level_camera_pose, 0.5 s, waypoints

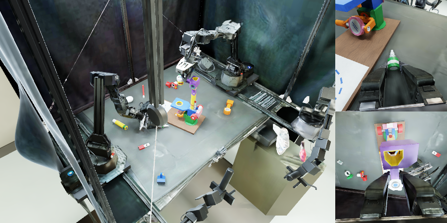R 89 727 953, 2 100 -1, -56 0 -83, 18. L -45 1003 897, 90 42 -8, -9 1 -100, 23. Camera 1017, 0 71 71, 100 0 0
R522682488502600499444500417018 L489751474590542492491501400023

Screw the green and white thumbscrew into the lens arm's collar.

R522682488502600499444500417000 L493740470582557497496500400000
